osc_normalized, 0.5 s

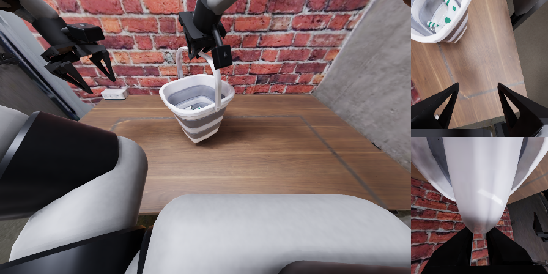R 491 91 336, 50 35 -79, -59 81 -2, 21. L 416 356 281, -8 -32 -95, -96 29 -1, 78. Base. Camera 63 57 432, 69 -1 -73, 0 -100 1

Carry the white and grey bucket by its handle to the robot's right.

[-0.009, -0.400, -0.004, -0.001, -0.003, -0.258, 1.00, 0.000, 0.000, 0.000, 0.000, 0.000, 0.000, -0.75, 0.000, 0.000, 0.000]
